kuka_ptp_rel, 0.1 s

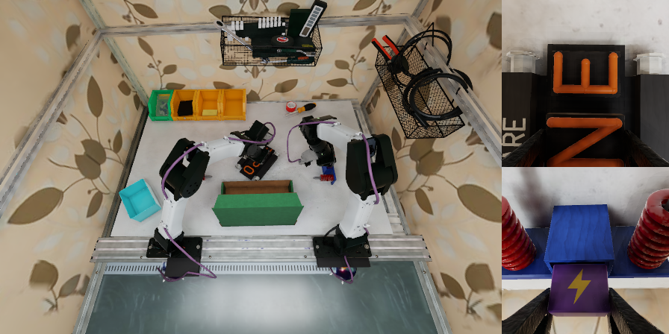R joints 15 111 78 -66 31 -72, 329 -307 79, 0 -53 -85, 100 -1 1, 35. L joints -40 123 87 -26 -1 -2, 393 -17 42, 37 -27 -89, -60 -80 -1, 53. Camera -114 -4 840, 49 3 -87, 0 -100 -4

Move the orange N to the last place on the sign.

R: PTP_REL {A1 0.06, A2 0.08, A3 -0.19, A4 0.26, A5 -0.01, A6 0.07}
R: GRIP(28.1)
L: PTP_REL {A1 0.04, A2 -0.16, A3 0.62, A4 -0.88, A5 0.03, A6 0.02}
L: GRIP(46.3)
